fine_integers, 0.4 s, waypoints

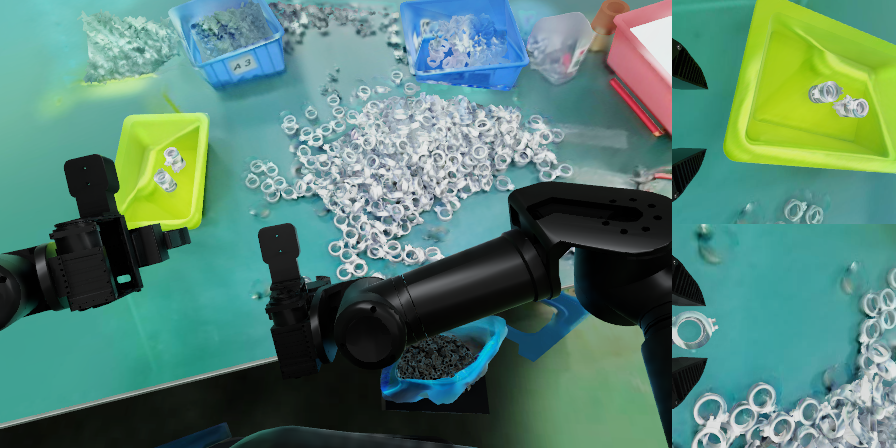R 342 113 37, 48 12 -87, 25 -97 1, 41. L 399 344 115, 49 13 -86, 26 -97 -1, 48. Camera 150 0 698, 43 9 -90, 4 -100 -8
34160,11304,3708,-29585,-3788,-7775,4085,39874,34395,11493,-29398,-3809,-7927,4772

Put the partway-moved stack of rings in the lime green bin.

34397,10372,9684,-29532,-3828,-7837,4174,39216,32631,11447,-29487,-3672,-7999,4884
